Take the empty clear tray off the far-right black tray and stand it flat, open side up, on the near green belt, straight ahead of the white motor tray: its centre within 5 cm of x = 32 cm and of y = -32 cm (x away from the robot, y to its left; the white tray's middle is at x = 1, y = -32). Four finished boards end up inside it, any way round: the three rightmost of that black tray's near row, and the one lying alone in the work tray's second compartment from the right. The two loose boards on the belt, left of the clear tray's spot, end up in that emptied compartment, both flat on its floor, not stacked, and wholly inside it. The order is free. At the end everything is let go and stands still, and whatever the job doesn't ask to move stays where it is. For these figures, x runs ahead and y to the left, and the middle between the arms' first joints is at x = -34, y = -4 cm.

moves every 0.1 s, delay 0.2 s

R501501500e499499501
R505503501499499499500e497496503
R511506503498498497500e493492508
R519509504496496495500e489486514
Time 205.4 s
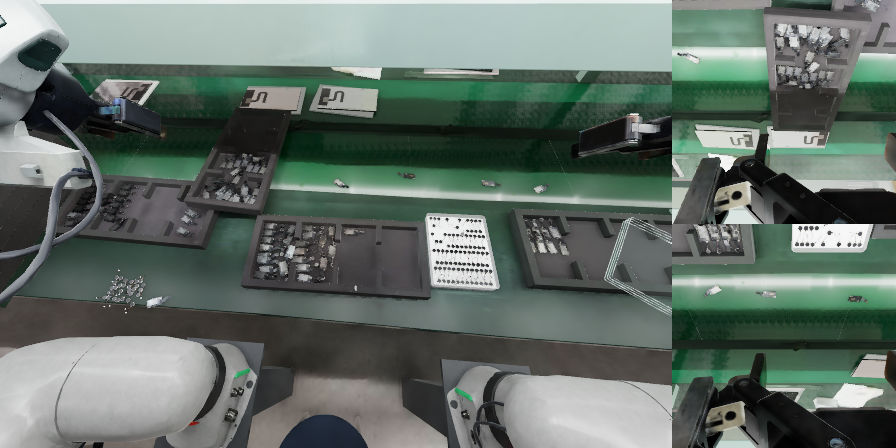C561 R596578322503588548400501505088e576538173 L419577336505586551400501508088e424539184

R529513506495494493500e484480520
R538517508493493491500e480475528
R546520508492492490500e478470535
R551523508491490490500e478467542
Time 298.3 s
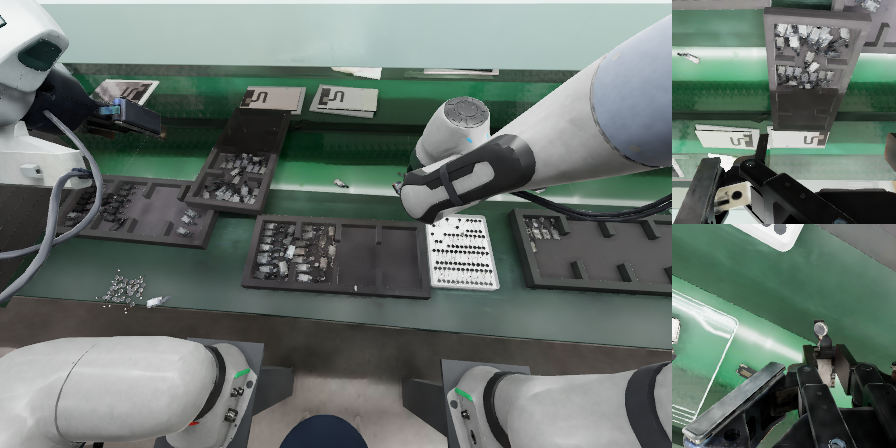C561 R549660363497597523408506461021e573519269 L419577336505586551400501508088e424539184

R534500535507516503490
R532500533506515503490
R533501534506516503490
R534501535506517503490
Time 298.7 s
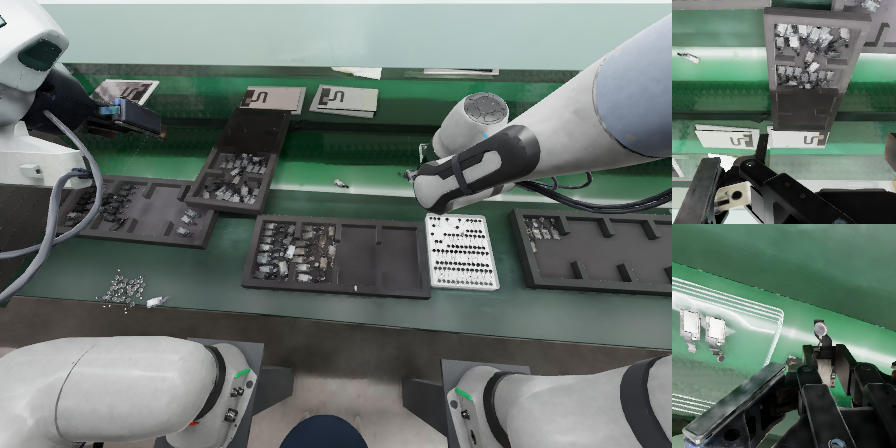C561 R559660372498596529403505478021e574521273 L419577336505586551400501508088e424539184

R532500534506516503490
R530505533506516503490
R527508531506516504490
R518508524505512503490
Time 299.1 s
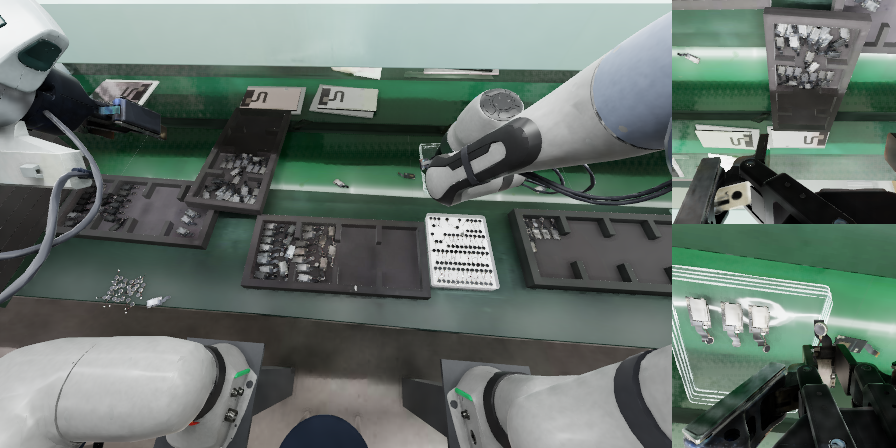C561 R570660380501594534400503494021e575523278 L419577336505586551400501508088e424539184

R509514518503508503490
R502517512501504502490
R499518510501502502490
R499517509
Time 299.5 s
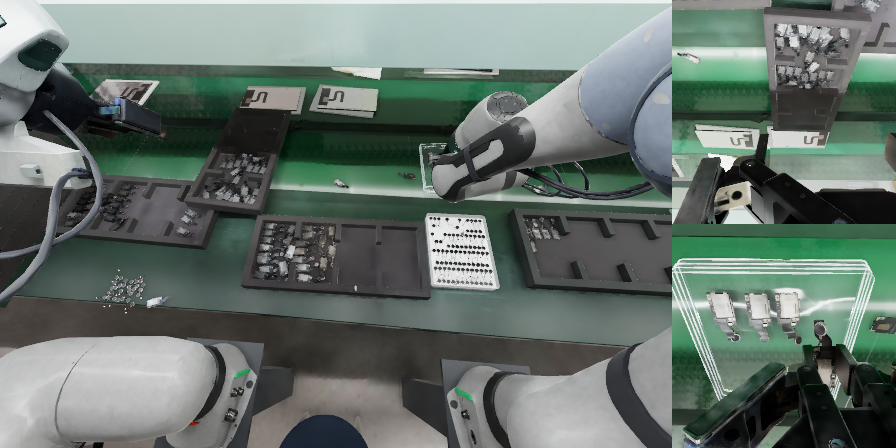C561 R577664385503593536400502505021e576527283 L419577336505586551400501508088e424539184

R499514509
R500511508
R500507508501502501490
R500506507
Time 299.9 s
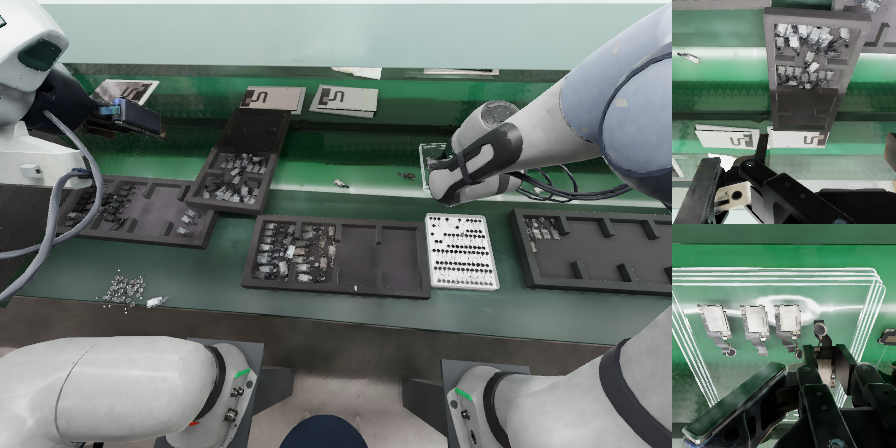C561 R577669386503593536400501506021e576530287 L419577336505586551400501508088e424539184

R500506507
R499507507
R499505506501501501514
R498502506501501501509
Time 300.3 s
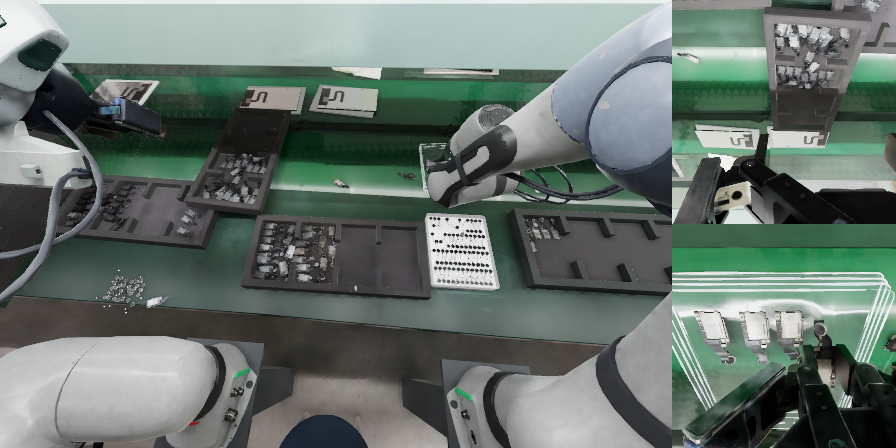C561 R577672387503593536400501506021e575532289 L419577336505586551400501508088e424539184

R498499506501501501509
R498498506
R498497506
R498498505
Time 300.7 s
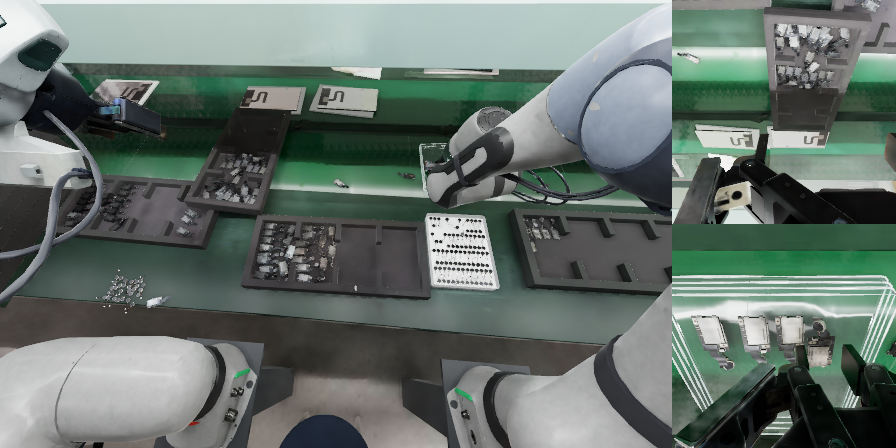C561 R577674387503594535400501506032e575533290 L419577336505586551400501508088e424539184

R498498505
R498498504
R498498504
R498498504
R498498504
R498498504
R498499504
R498499503
R498500502
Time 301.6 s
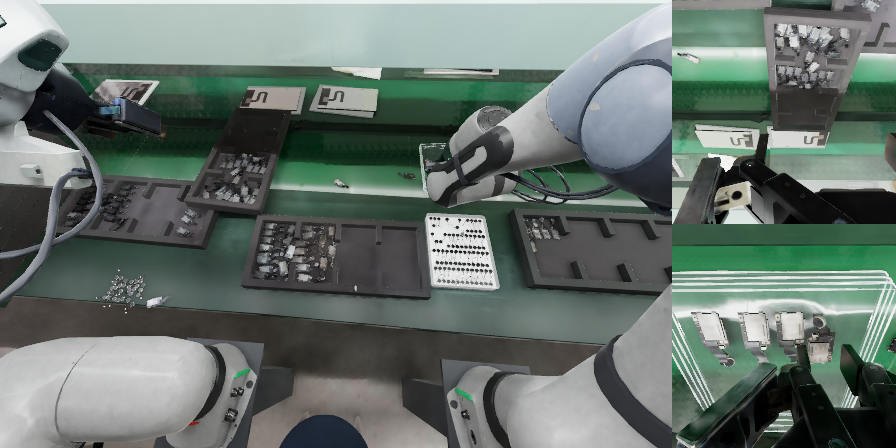C561 R577673387503593536400501506030e575533290 L419577336505586551400501508088e424539184

R498501501
R498501501
R498501501
R498501501
R498500501
R498500501
R498500500
hold
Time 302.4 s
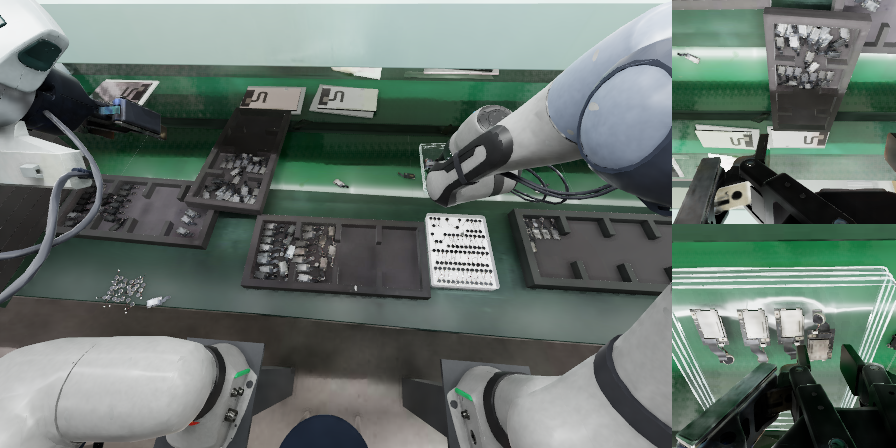C561 R577673388503593536400501507030e575533290 L419577336505586551400501508088e424539184

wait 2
R496486498502500501500
R494471496
R490469494501493498514
R487471491499486495514
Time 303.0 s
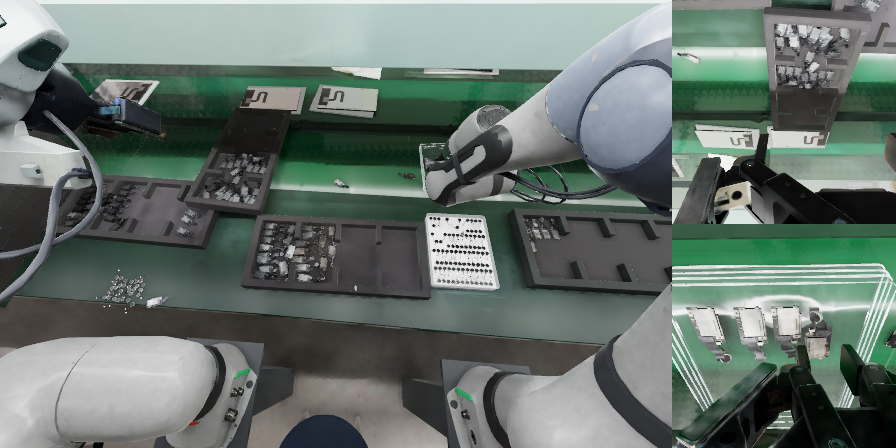C561 R576672389503593537400500507030e575532290 L419577336505586551400501508088e424539184

R484478487497479492514
R483486484496476490500
R483491484496474489500
R483494484496474488500
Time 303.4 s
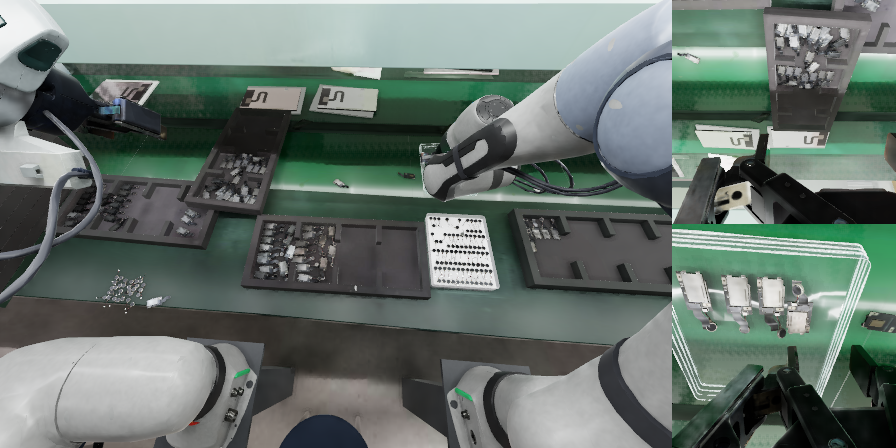C561 R572666390501592538400503496044e575530287 L419577336505586551400501508088e424539184

R483496485496473488500
R483495486496473488500
R485496488496473488500
R488496489496473488500
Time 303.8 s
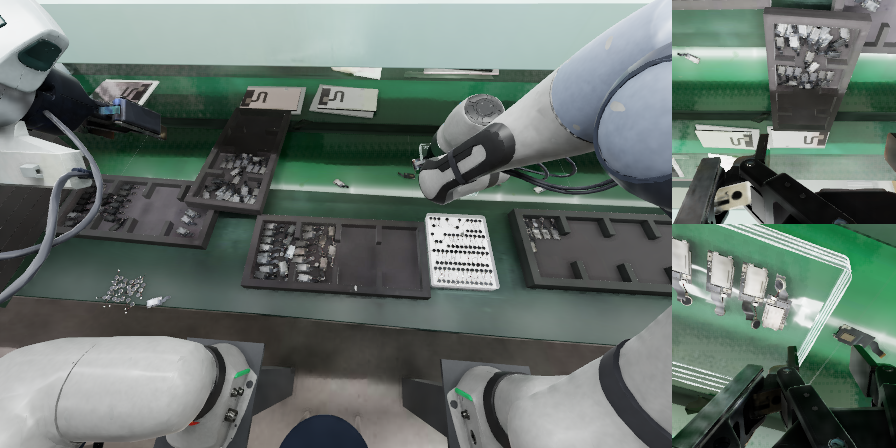C561 R566666389501593537404511475044e574529286 L419577336505586551400501508088e424539184

R490498492497473488500
R492499493497473488500
R494503495498473488500
R496506496498472488500
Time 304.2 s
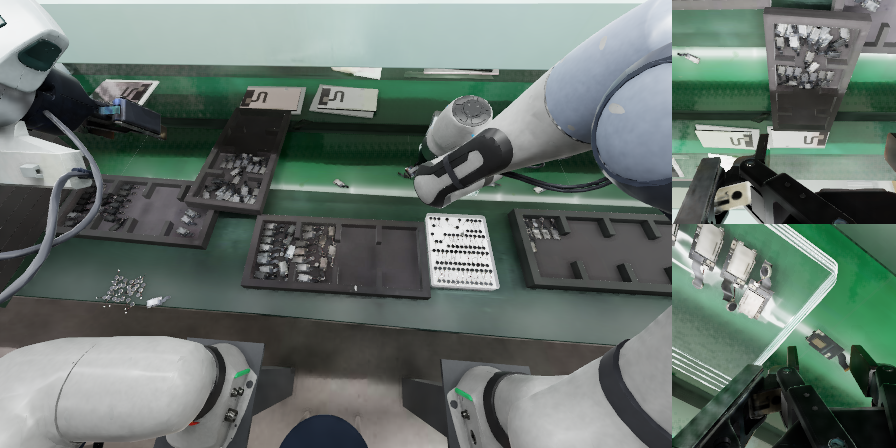C561 R560668386500594535414518452044e573529286 L419577336505586551400501508088e424539184

R498510497498472488500
R499514499497472488500
R500516500497473488500
R501517502498473488500
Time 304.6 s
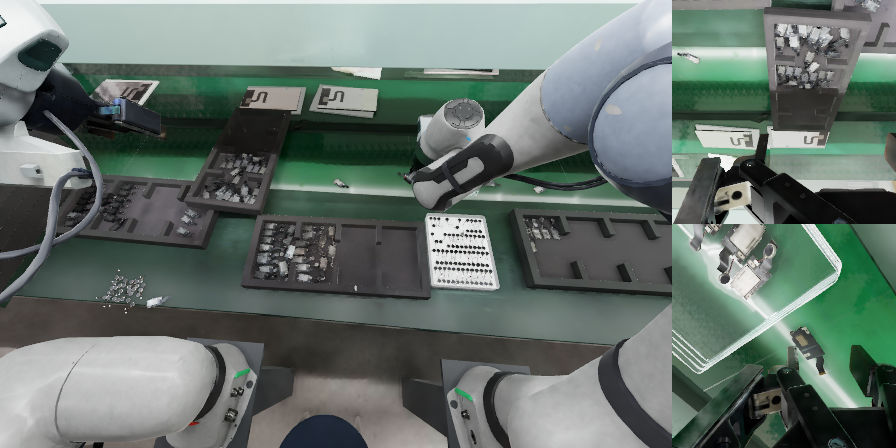C561 R557669385501594534432525432044e573530286 L419577336505586551400501508088e424539184

R502515504495475491500
R503513505492478493500
R505508509488483495500
R507505512485487497500
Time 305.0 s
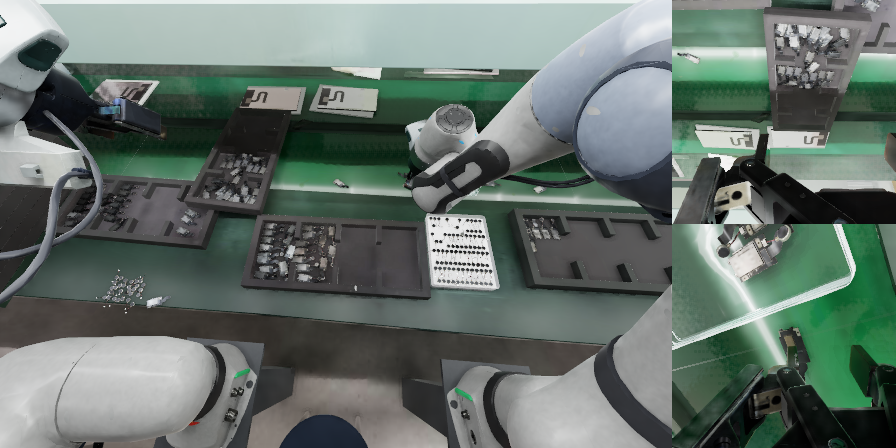C561 R555674385501595531455528415044e574533290 L419577336505586551400501508088e424539184

R506503513483490499500
R503504513482491500500
R501504510487493501500
R500506509488493501500
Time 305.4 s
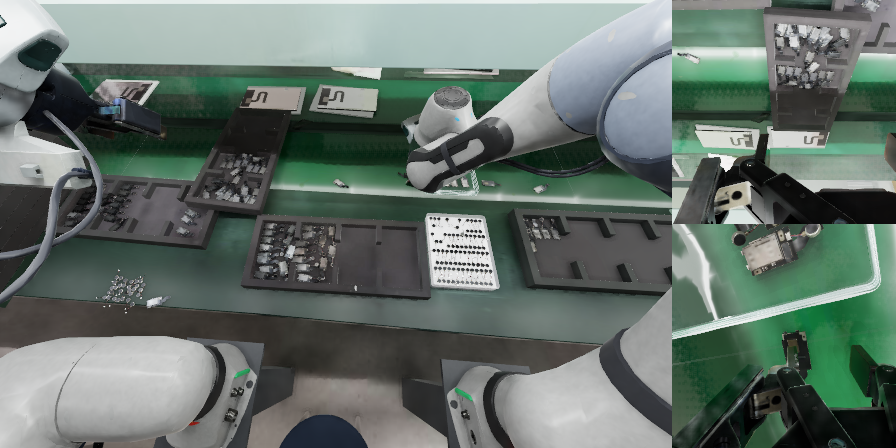C561 R556675387501598519466518408044e580535293 L419577336505586551400501508088e424539184

R501507507487493501500
R501506506488494501500
R502504508487494501500
R502503509486494501500
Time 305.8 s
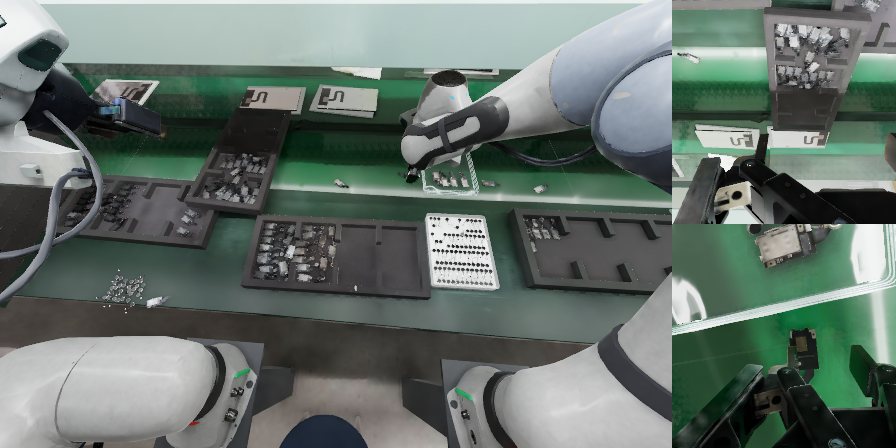C561 R556676389500600505471505405044e583540297 L419577336505586551400501508088e424539184

R503503506489495501500
R502502506494496501500
R503502503497497501500
R503501499497497501500
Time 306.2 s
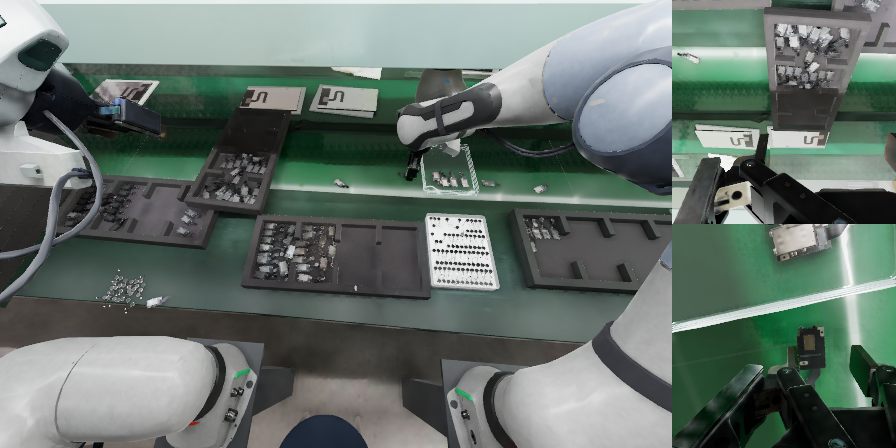C561 R555677392499600493474493404044e584545301 L419577336505586551400501508088e424539184

R503499497497497500500
R504498497498497500500
R504498497498498500500
R504498497498498500500
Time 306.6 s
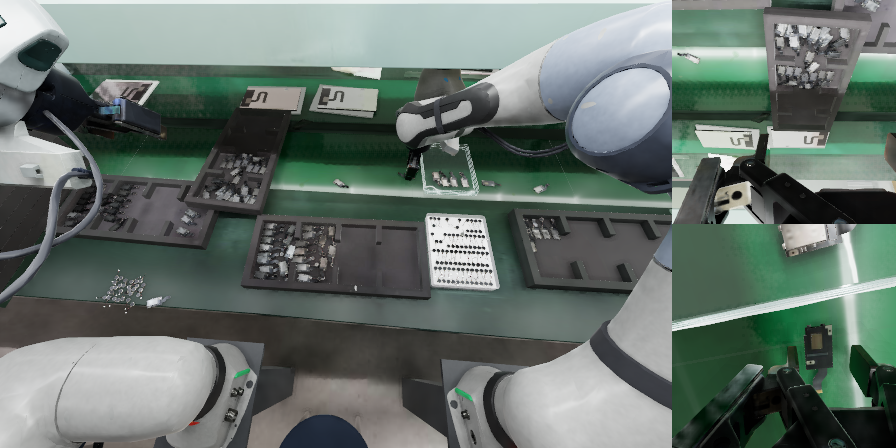C561 R555678392499600492475492403044e584547302 L419577336505586551400501508088e424539184

R504498497498498500500
R504498497498498500500
R504498497498498500500
R504498497498498500500
R504498498
R503499498
hold
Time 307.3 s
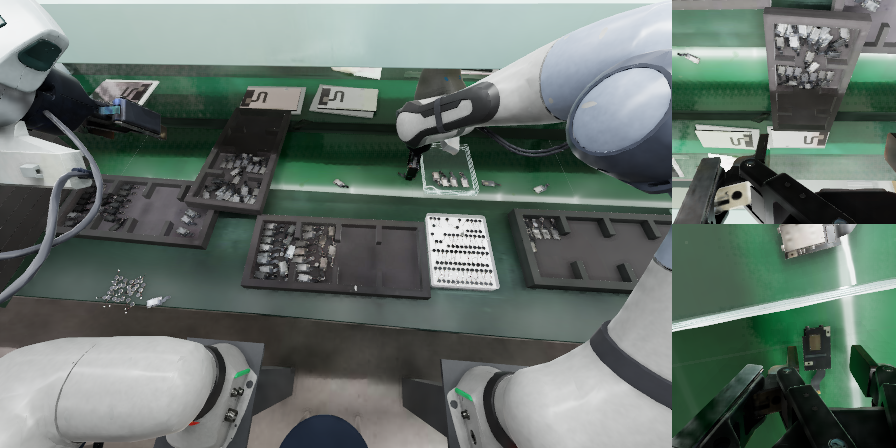C561 R556678392499600491476491403044e584547302 L419577336505586551400501508088e424539184

hold
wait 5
R500503500500497500500
R500506500500494501500
R500507500500495500500
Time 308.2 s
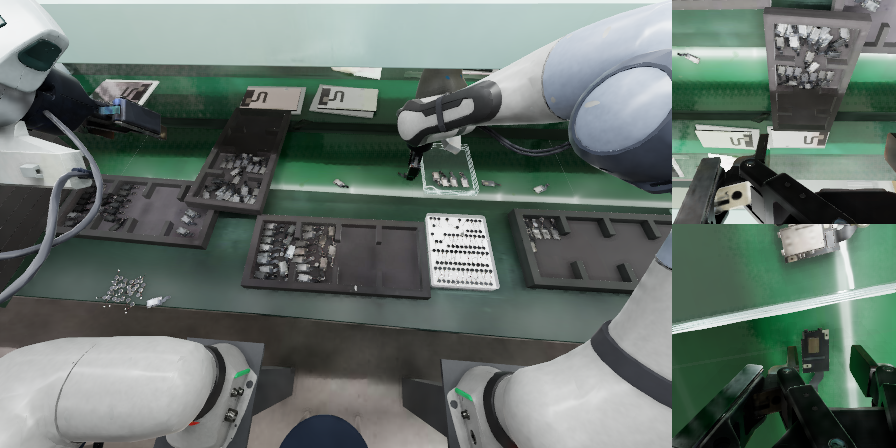C561 R556677392499600490477490403044e585547302 L419577336505586551400501508088e424539184

R500508501500497500500
R500507502
R500506503
R501506504
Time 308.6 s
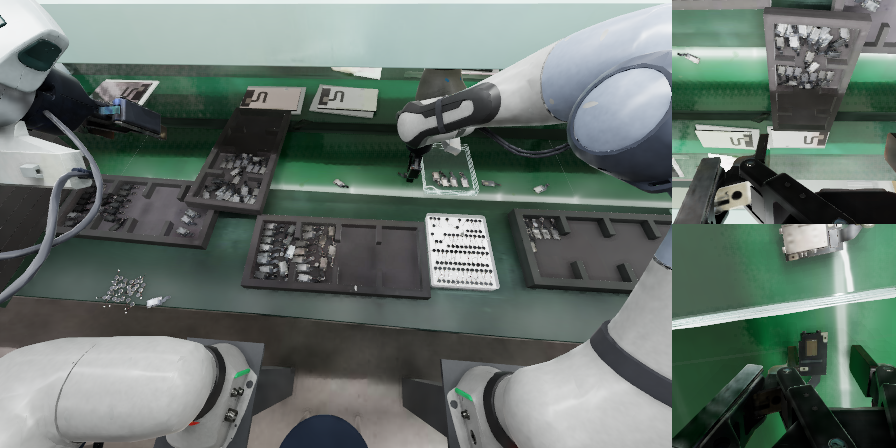C561 R556679391499599489481489402044e585548303 L419577336505586551400501508088e424539184

R501505504
R501505505
R501506505
R501507505
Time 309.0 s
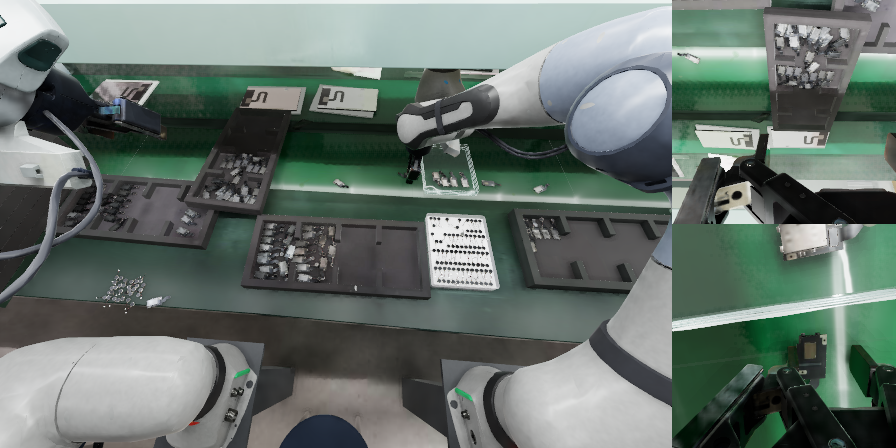C561 R556680390498599489481489402044e585548303 L419577336505586551400501508088e424539184

R501508505
R501509505
R501511505
R501509505
R501507505
R501507505502499499460
R501507505502499499460
R501507505502499499460
R501508503501499499473
R501508502501499499479
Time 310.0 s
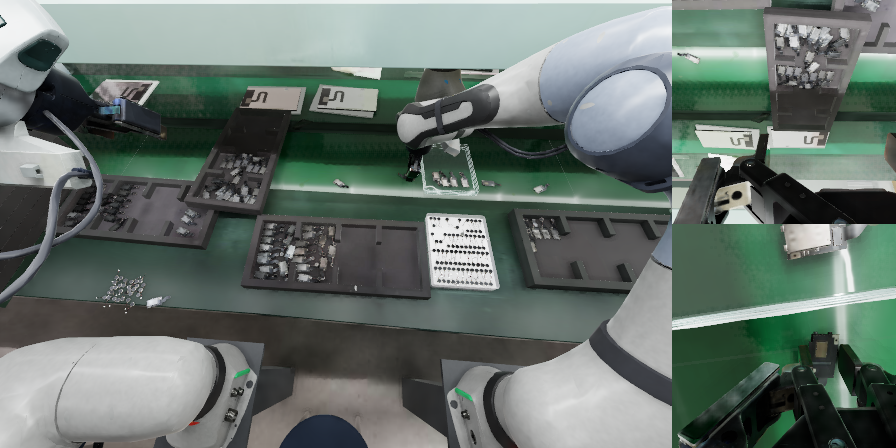C561 R556680391498599489481489402024e585549303 L419577336505586551400501508088e424539184

R501508502501499499479
R501508502501499499479
R501508502
R501508502
R501508502
R501508502
R501508502
R501508502
R501508502
R501508502
R501508502
R501508502
R501508502
R501508502
R501491501503500499490
R501474501505500499490
R501473499511500498490
R502473495516500497490
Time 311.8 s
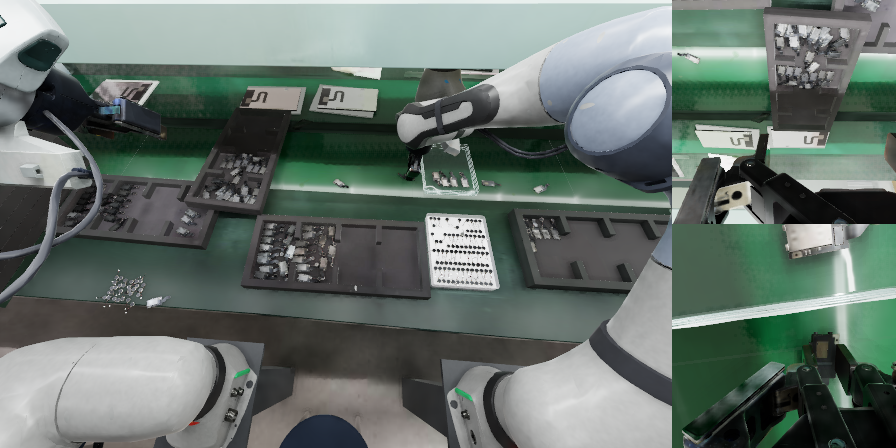C561 R556680392498599490482490402021e585548303 L419577336505586551400501508088e424539184

R504477489519500496490
R508482483521501495490
R510484481521502494490
R510484480521502494490
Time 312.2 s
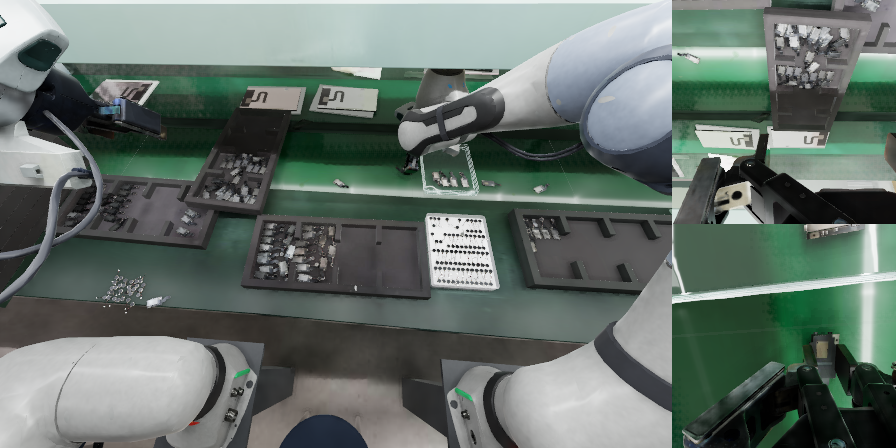C561 R553676394497600505483504402021e585544300 L419577336505586551400501508088e424539184

R506477472518502495490
R502468463516502496490
R494464455508504497490
R489463449501506499490
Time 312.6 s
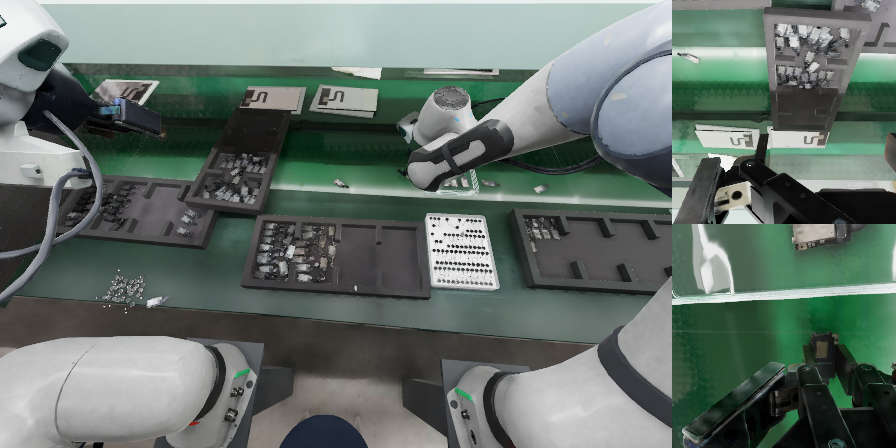C561 R554676391499597525484524404021e582537294 L419577336505586551400501508088e424539184

R484464448495508500490
R489470458495507500490
R489474458494508500490
R488477456493508501490
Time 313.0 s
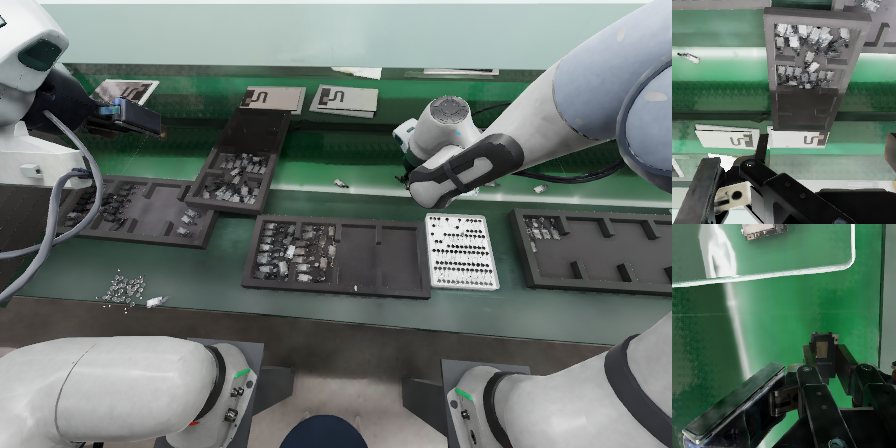C561 R550670380501597526482525405021e577530287 L419577336505586551400501508088e424539184

R486478452491509501490
R490479459493508501490
R489479458494508500490
R489480456494508500490
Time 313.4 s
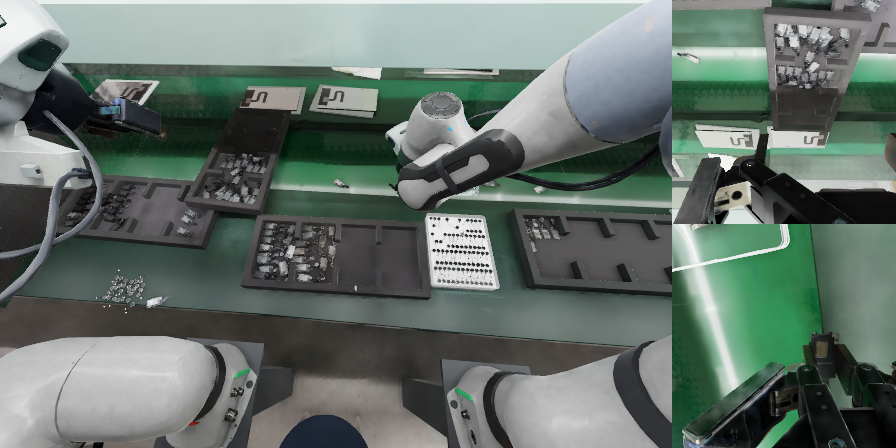C561 R543666369500598517476517404021e576525280 L419577336505586551400501508088e424539184

R486481452494510500490
R490483460496509500490
R490484459497510499490
R489486457498512499490
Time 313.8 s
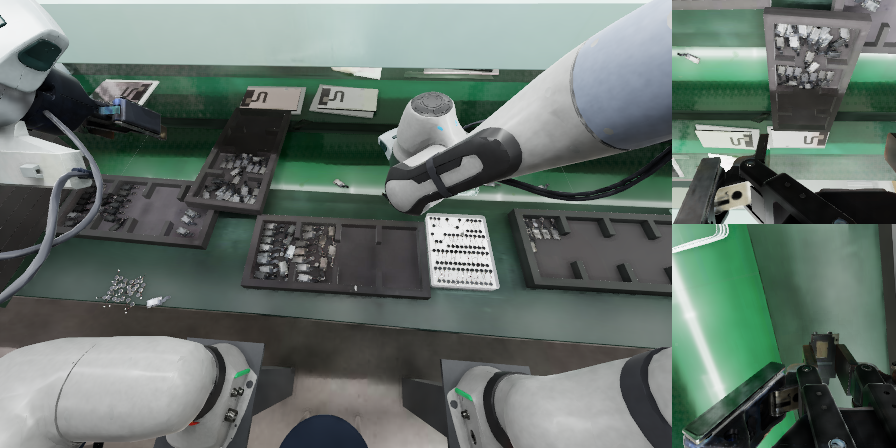C561 R538664360500599511472510405021e575522276 L419577336505586551400501508088e424539184

R486488452498513499490
R489488459499511499490
R488487458500511499490
R487487458500512499490
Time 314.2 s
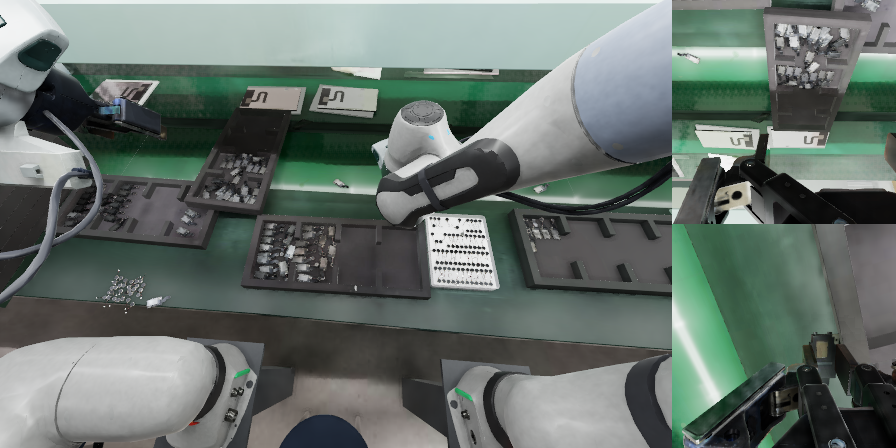C561 R532664348499600506464505407021e572519270 L419577336505586551400501508088e424539184

R485488454500513499490
R488488462501512499490
R488488461501512498490
R488488460501512499490
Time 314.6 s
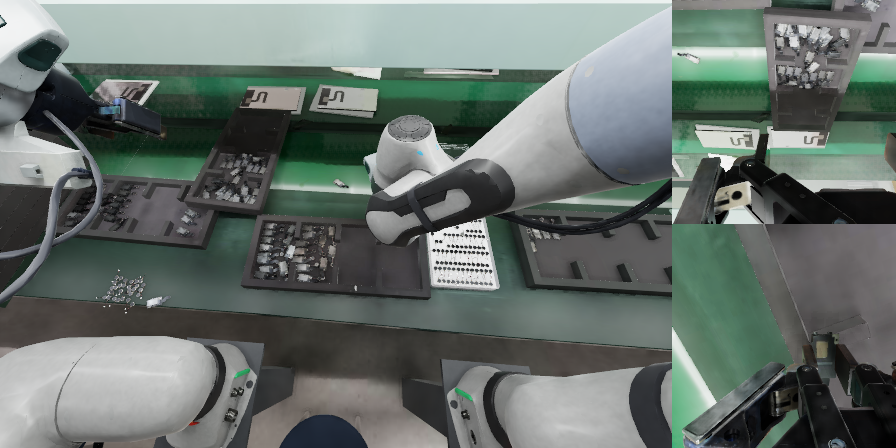C561 R525664337499600503457503410021e570517266 L419577336505586551400501508088e424539184

R485488456500513499490
R490488464501511499490
R490488463501512499490
R489489462501513499490
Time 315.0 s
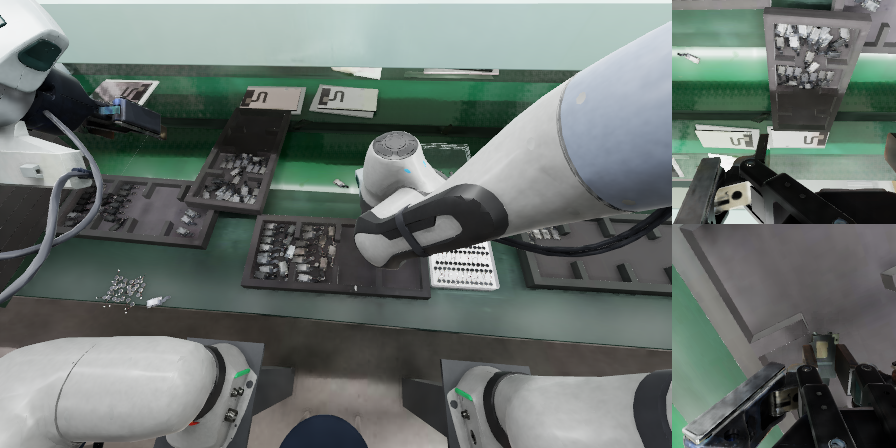C561 R519664326499600501450500414021e568516261 L419577336505586551400501508088e424539184

R487491458500514499490
R490491465501511498490
R494498470502510498490
R498503477502509498490
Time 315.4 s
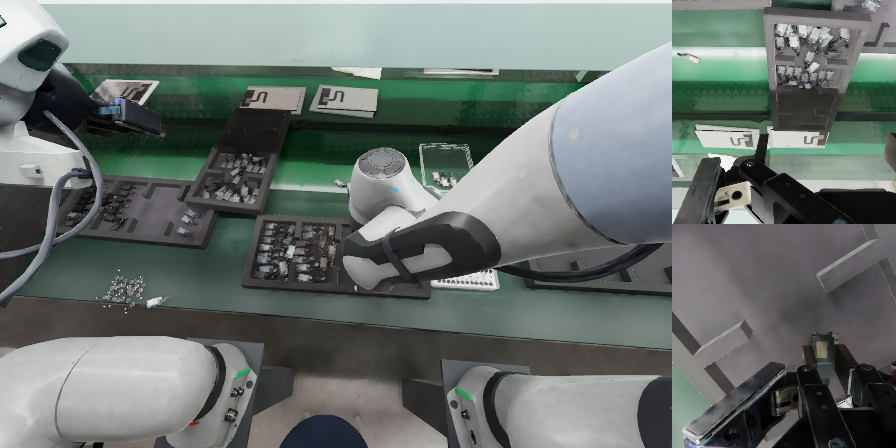C561 R513664315499600498442498418021e566515257 L419577336505586551400501508088e424539184

R501505483502508499490
R503508491503506499490
R503511496503504499490
R503513498503503499490
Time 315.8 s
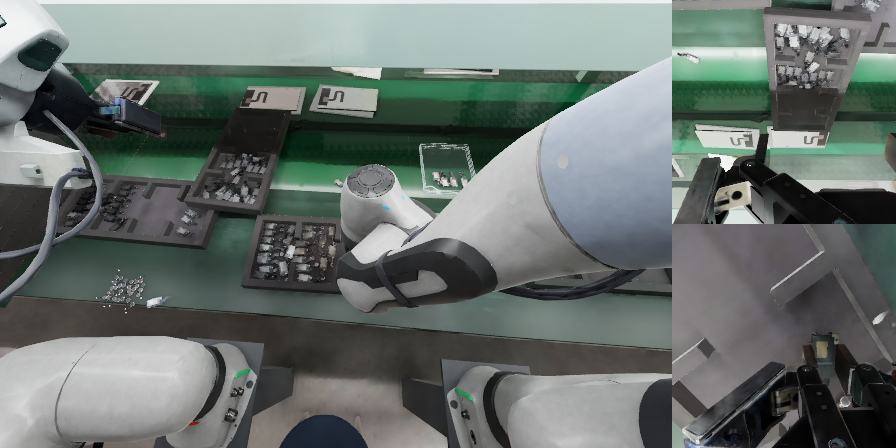C561 R510665308500600497438497422021e565514255 L419577336505586551400501508088e424539184

R503514499502503500490
R504513500502503500490
R504512501502503500490
R503510501502503500490
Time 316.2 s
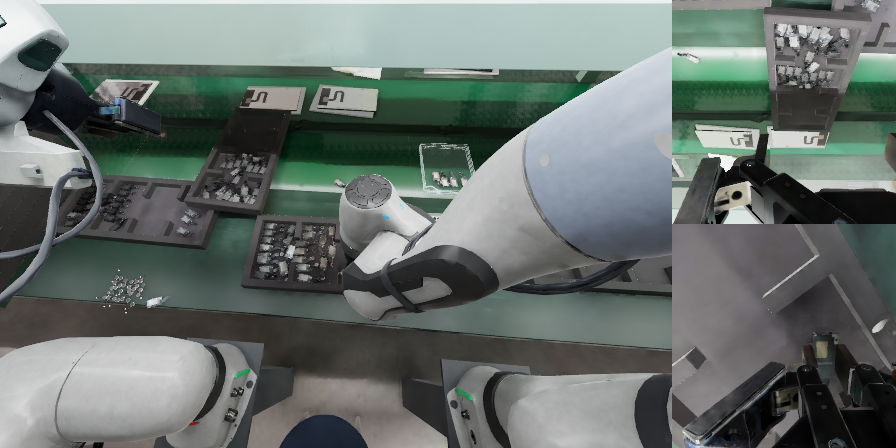C561 R510669307500600498437498422021e564515258 L419577336505586551400501508088e424539184

R502508501502503500490
R502507502502503500490
R502504503503502499514
R502501503503502499509
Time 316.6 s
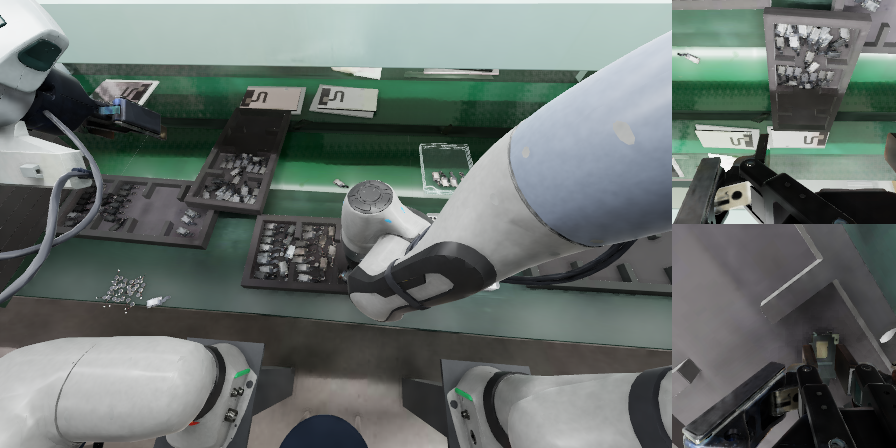C561 R510673306500600497437498423021e564517263 L419577336505586551400501508088e424539184

R501499503503502499509
R500498504503503500500
R501498504503503500500
R502498504503503500500
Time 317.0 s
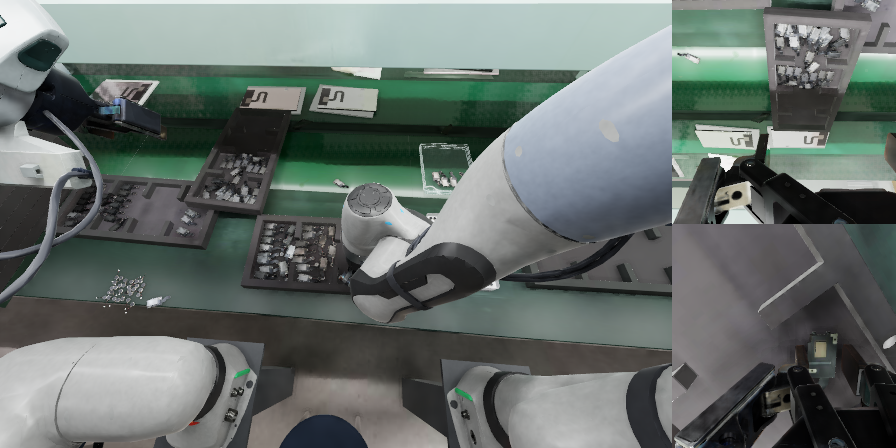C561 R510674306500600497437498423032e564518264 L419577336505586551400501508088e424539184

R502498504502502500500
R502498504502502499500
R502498504502502499500
R502498503502502499500
R502498503502502499500
R502498503502502499500
R502498503502502499500
R502498503502502499500
R502498503502502499500
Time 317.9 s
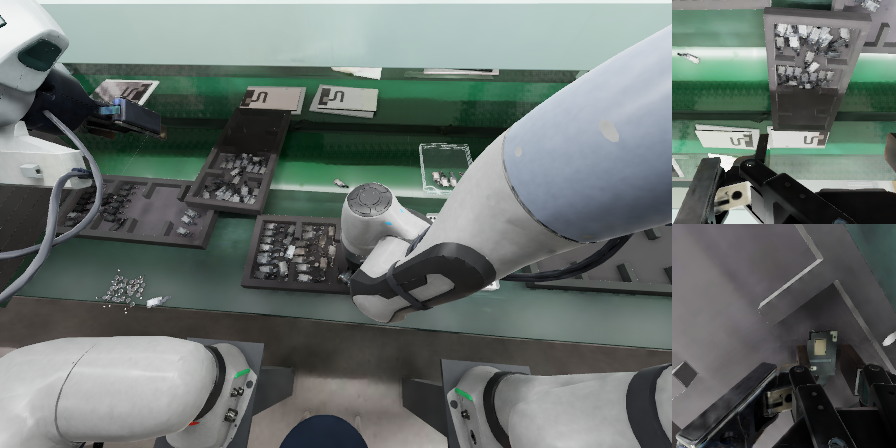C561 R510674306500600498436498423030e564518264 L419577336505586551400501508088e424539184

R502498502
R502498502
R501498502
R501498502
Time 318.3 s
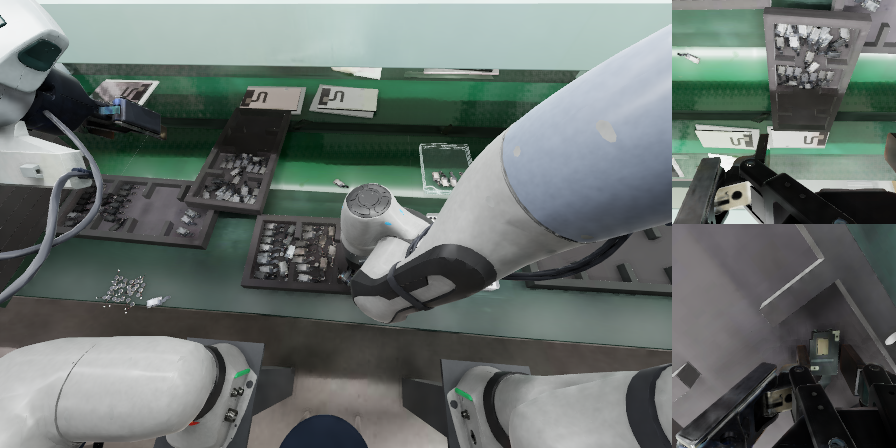C561 R510674307500600498435499424030e563518264 L419577336505586551400501508088e424539184

R501498501
R501498501
R501498501
R501498501
R501498501
R501498501
R501498501
R501498501
R501498501
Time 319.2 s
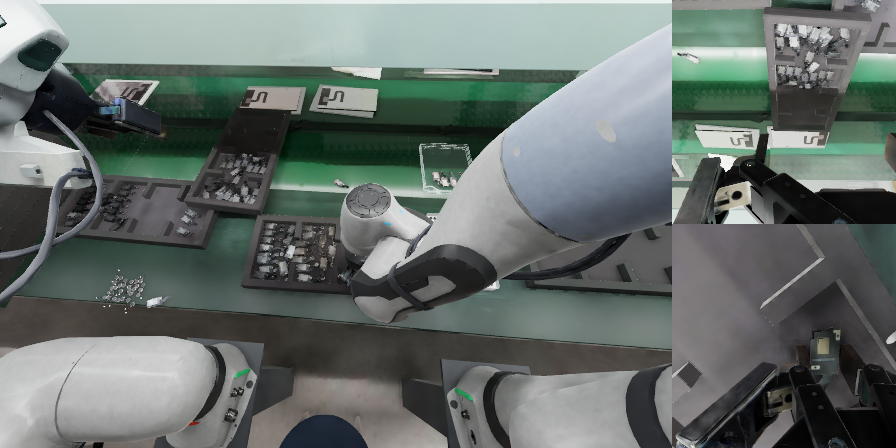C561 R510674307500600499435499424030e563518264 L419577336505586551400501508088e424539184

R501498500
R501498500
R501498500
R501498500
R501498500
R501498500
R502499499
R502499499
R502500498
R502501498
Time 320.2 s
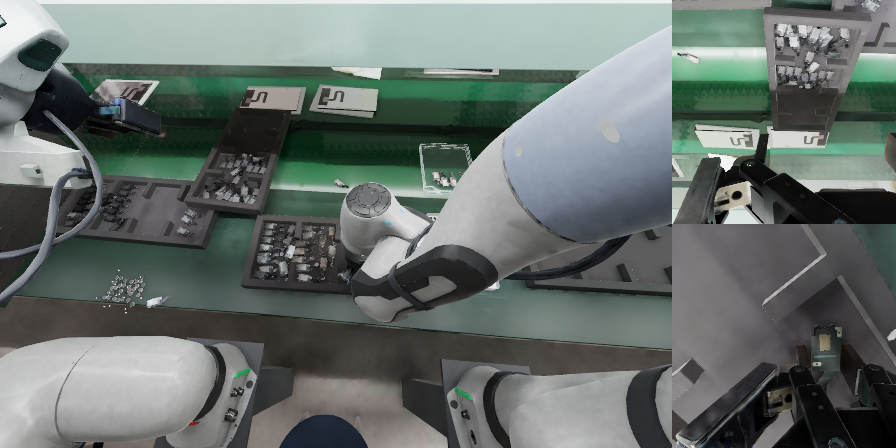C561 R510673308500600499435500424030e563517263 L419577336505586551400501508088e424539184

R502501498
R502480500
R501459503
R500456512500500500514
R501460522502499499514
R500476533502499499514
